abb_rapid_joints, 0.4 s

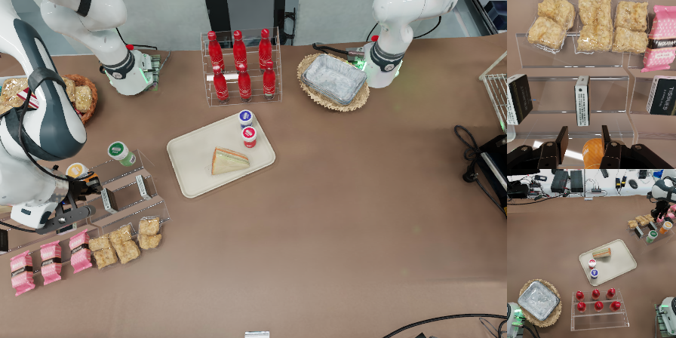R joints 4 18 2 -103 -5 108 -14, 568 39 216, -22 -10 -97, 38 -92 1, 42. Camera 818 540 949, -38 -3 -92, 4 100 -4
MoveAbsJ [4.5,17.6,1.6,-103.4,-4.6,107.9,-13.6], vmax, fine, tool0;
g_MoveTo 41.9;

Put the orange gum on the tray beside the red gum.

MoveAbsJ [0.2,-5.3,0.2,-123.5,0.0,116.8,-21.8], vmax, fine, tool0;
g_MoveTo 79.9;
